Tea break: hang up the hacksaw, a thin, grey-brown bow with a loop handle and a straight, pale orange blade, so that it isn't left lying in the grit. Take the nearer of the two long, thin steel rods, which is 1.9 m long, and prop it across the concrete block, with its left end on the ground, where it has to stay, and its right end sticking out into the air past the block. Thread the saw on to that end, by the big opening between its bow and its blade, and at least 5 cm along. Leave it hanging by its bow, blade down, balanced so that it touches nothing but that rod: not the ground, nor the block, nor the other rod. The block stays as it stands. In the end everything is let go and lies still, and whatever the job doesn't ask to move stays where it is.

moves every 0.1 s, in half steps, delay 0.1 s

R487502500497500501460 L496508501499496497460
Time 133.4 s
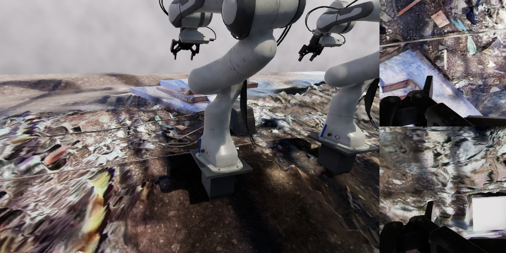C520 R685516590487588547404501472088e711472442 L489513536483586549404497473088e545474394

R473506499496502505460 L490516499499494497460
R444512497493504508460 L480534497498486495460
R417518496489506513465 L469548498496480492464
R412518497487506512474 L464548500498478493474
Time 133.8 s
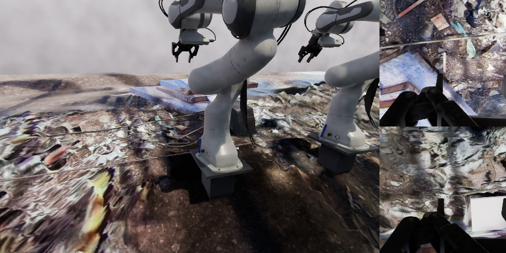C520 R682517590486588545404498473062e712472443 L489515536484587547404498471062e545474395

R407520499487506512484 L460554501497476490483
R404518500487506512493 L458558500497474490492
R400518501485508514500 L453562501497472490500
R423510503488506511500 L463548502498478493500
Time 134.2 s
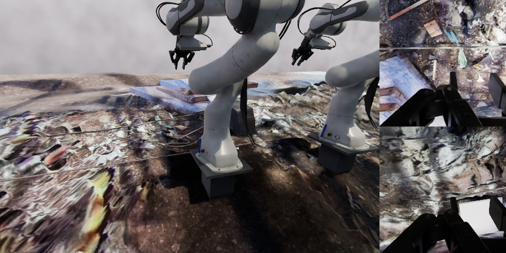C520 R669521589481590541403491476041e713469446 L484524535483589543408501461040e547470399

R421510502488506509500 L464550500498476493500
R415510502488506509500 L463552497499474491500
R401514497486508510500 L458560494497472490500
R422510500488506509500 L465546496498478493500
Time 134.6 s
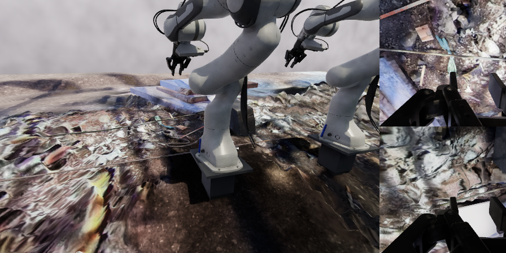C520 R658524588478591536403485479041e712465451 L479532534482590539413504451040e548466404

R420512499487506506500 L466548494498476493500
R416514498487508508500 L464550494498474493500
R402518495485508507500 L461560491499472491500
R420514497487506506500 L467546492498478493500
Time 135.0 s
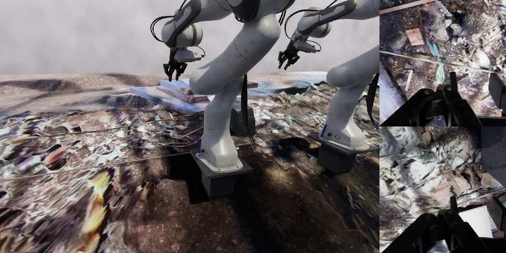C520 R647526586477592532403481483041e711461456 L475540533482592535419506442040e548462409

R418516497488506504500 L467550491498476493500
R413518495487508506500 L465552490498474493500
R401522491487508506500 L462560487499472491500
R419516495490506505500 L470548489498478493500
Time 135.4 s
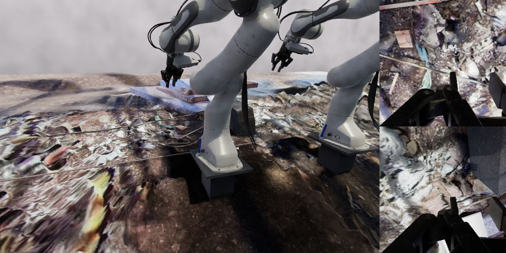C520 R636530585476593527403478487041e709457462 L471547531482593531426508433040e547458415

R417518494488506504500 L470550488498476493500
R413520493488508504500 L471552486498474493500
R402524489486510504500 L468560482498470493500
R420520491488508504500 L473546486500478494500
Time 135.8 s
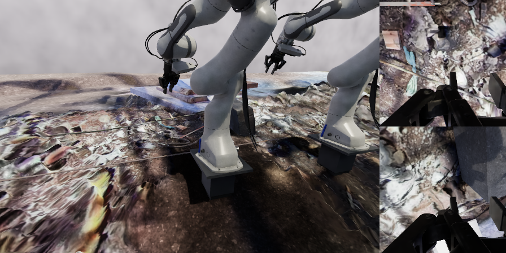C520 R626533583475594524403477491041e705453468 L467555528483595527434509425040e546455422

R417522490488508504500 L474550484500476494500
R414524491488508504500 L472552482498474493500
R403528487487510502500 L471560479498472493500
R419522489489506502500 L476546483500478494500
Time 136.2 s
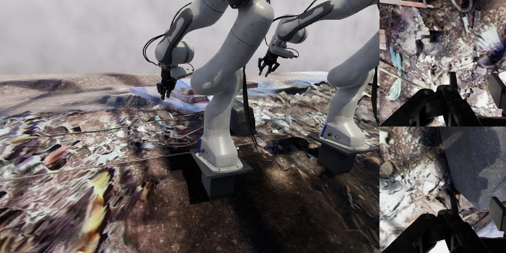C520 R615538581476595520403476496041e701451474 L464563525483596523443510418040e543452428

R417524490489508502500 L476550483500476494500
R415528489489508502500 L478552479498474493500
R403532485487510502500 L475560474498470493500
R423524490489508500500 L479548480499476496500
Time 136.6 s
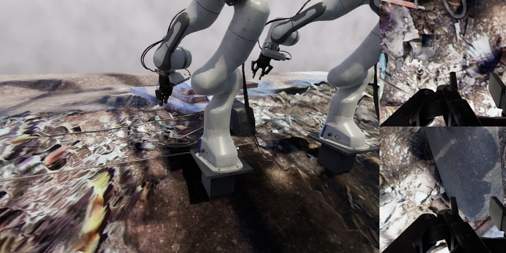C520 R605542578476596517403476500041e696448481 L461571521485597520453510412040e539449435

R420528491489508500500 L479550480499476496500
R420530493490510499500 L480554478498474493500
R412536490491510497500 L480560474498472493500
R431528497494508498500 L482548479499478496500
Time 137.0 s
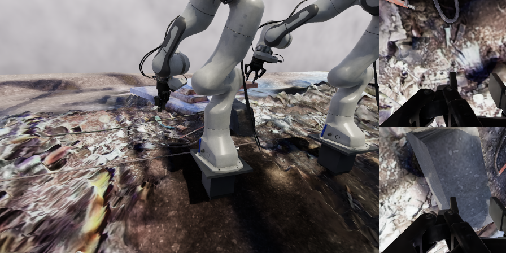C520 R594547575476596513403476505041e691447488 L459579517486598516463510407040e535447441

R430530499494508498500 L483550477499476496500
R428534500493510495500 L484554473498474493500
R418538497493510495500 L483560469498470493500
R430530499493508495500 L485548476499476496500
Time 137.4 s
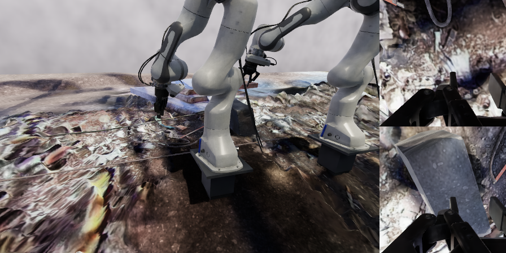C520 R584552572478597510403477510041e686447496 L458586513488598513474509404040e529446448

R427534498492508497500 L486552474499476496500
R425538497493510495500 L487554472498474495500
R415544494493512495500 L487560466498470495500
R430534494494508498500 L488548474497476497500
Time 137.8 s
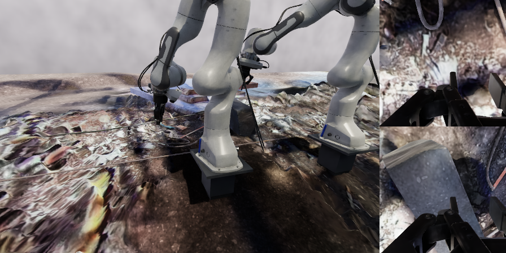C520 R575557569481598509403480514041e681448506 L457594509490599510485508401040e523446454

R426538493492508497500 L488550473498476495500
R423540490492510497500 L489554471498474495500
R414546485493512495500 L488560468498472495500
R429538486493508495500 L487548476499478497500
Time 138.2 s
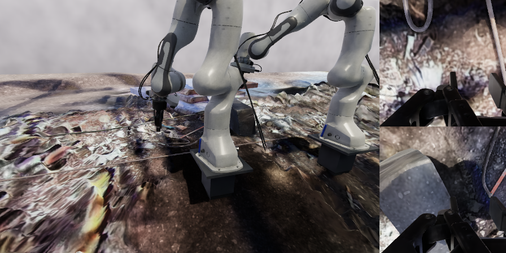C520 R566563568482598507404481519041e675451517 L457602504493600507498507400040e516447461

R429542486493508495500 L489550477497480497500
R429546490494510494500 L489552477497480497500
R426554489494512492500 L490558473497478497500
R441542492496510492500 L491548482496484499500
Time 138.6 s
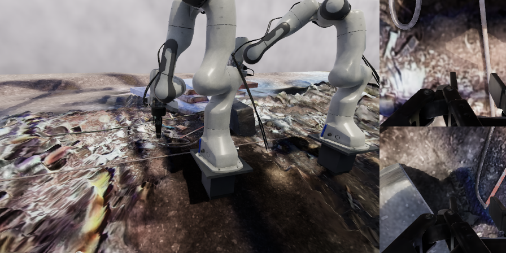C520 R556570564483598505404482523041e669456526 L457610498495600504511505401040e509449468

R439548491495510490500 L490546480496486499500
R437552493498510489500 L488546479497486497500
R429558490498512489500 L490548475497482497500
R443546495499510491500 L488536481499488497500
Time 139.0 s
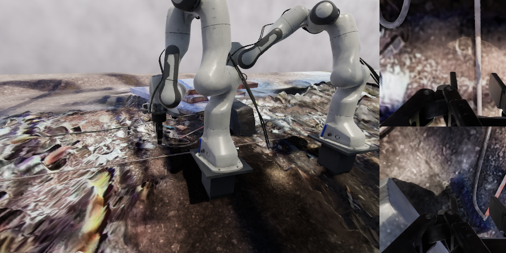C520 R547577561486599503405486528041e661462532 L458616495498600502520502402040e503453474

R441552492497510490500 L488532485498490499500
R442556497498512489500 L489530490500490500500
R434564494500512487500 L489530490500488500500
R446550496501510490500 L490522492500492500500e468520514
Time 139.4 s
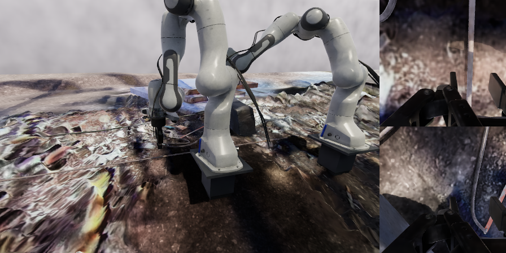C520 R539585558489599501406489533041e653469536 L459621491500600500527500404040e497456476

R445558493501510490500 L489518494e476516513
R446562496500512489500 L487512500499496502500
R442570497500512487500 L489512502
R451554500501510490500 L489508502
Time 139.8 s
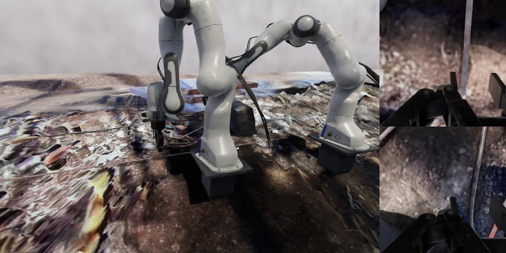C520 R532594555492600500407493537041e644477537 L459624489501600500531499405040e493458477

R452562498503510491500 L490504503
R452566498503510491500 L490502505
R449576495504512489500 L490500505
R458560498503510491500 L488498504
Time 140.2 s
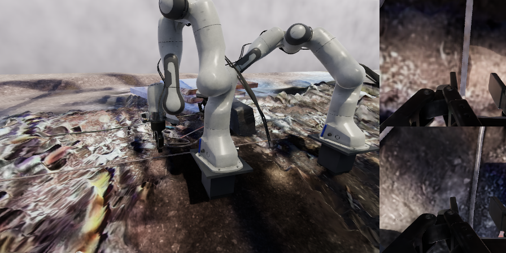C520 R526603553495600499409496541041e637486537 L459625489501600499531499405040e492459478

R460566499503508492500 L490498505
R463564502505506493500 L490498503
R466562505505506493500 L493500502
R471552505505504493500
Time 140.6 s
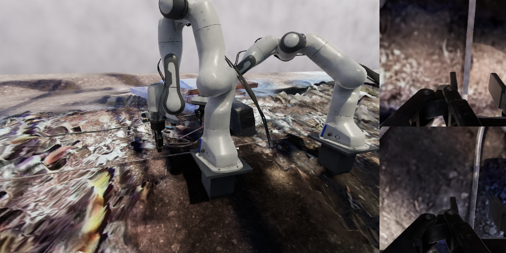C520 R522613550497600498410498544041e631496536 L458625490500600499531500405040e492459478

R475546506504504495500
R478538507506504496500
R482530509506504496500
R485526507506502496500
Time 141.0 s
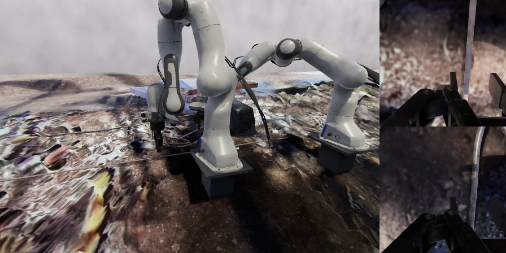C520 R519621550498600498411499546041e627503535 L457625490500600500531500405040e492459478

R487522506506502496500
R489516507506502496500
R491516507506502496500
R491516507506502496500
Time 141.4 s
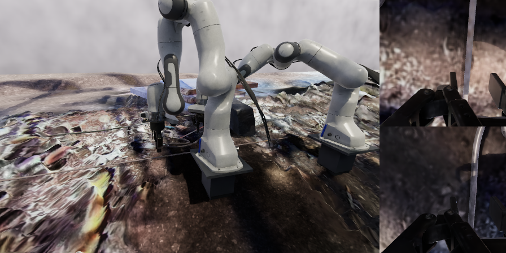C520 R518624549498600498411499546041e626507535 L457625490500600500531500405040e491459478

R491516507506502496500
R493512508506502496500
R495506509506502496500
R495502509506500496500
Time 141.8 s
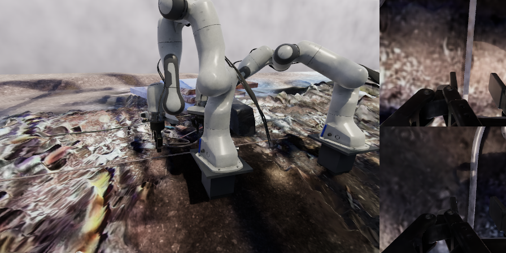C520 R517626549498600498411499546041e625509534 L457625490500600500531500405040e491459478

R497500509506500496500
R499498510506500494500
R499500508506500494500
R498500506504500495500
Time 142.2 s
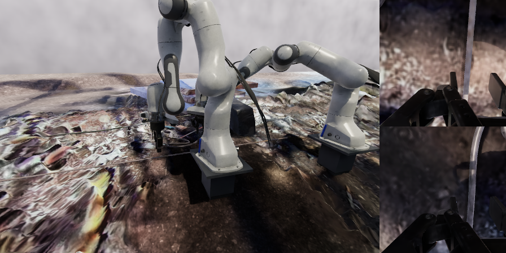C520 R517626549499600498411500546041e625510534 L457625490500600500531500405040e491459478

R497500503
hold
hold
hold
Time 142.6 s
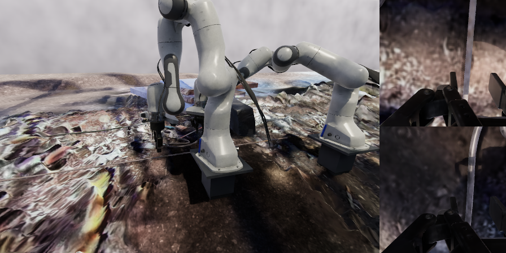C520 R516626550501600500411501546041e624511533 L457625490500600500531500405040e491459478

hold
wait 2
R502506501 L502504501
R502512501 L502508501
R502512501 L500510500
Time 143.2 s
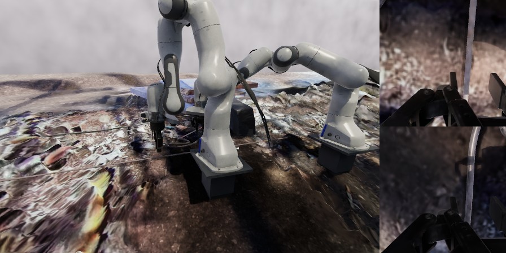C520 R516627550501600500411501546041e624511533 L457625490500600500531500405040e491459478

R499516502 L501514498
R497518503 L499518497
R497516503 L498518499
R494518504 L498520499
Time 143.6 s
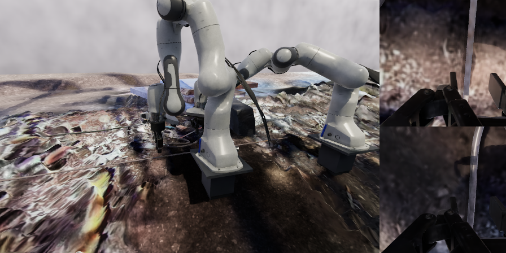C520 R517629550502600500412501547041e623513533 L458626490499600500531500405040e490460478

R494520504 L498522499
R492518504 L498520499
R493520502 L497522501
R493520502 L496522501
